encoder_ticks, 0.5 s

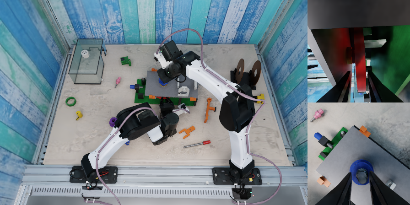R joints 36 119 108 -49 0 0, 420 4 154, 41 30 -86, 59 -81 -1, 27. L joints -60 137 55 77 -66 89, 361 -2 54, 99 12 -3, -4 2 -100, 25. Camera -177 29 949, 49 2 -87, 2 -100 -2
2460,3399,3281,1490,2049,2048,27,1370,3607,2679,2928,1291,3056,25

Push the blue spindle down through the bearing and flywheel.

2459,3395,3274,1509,2045,2043,26,1331,3595,2631,2929,1255,3010,27
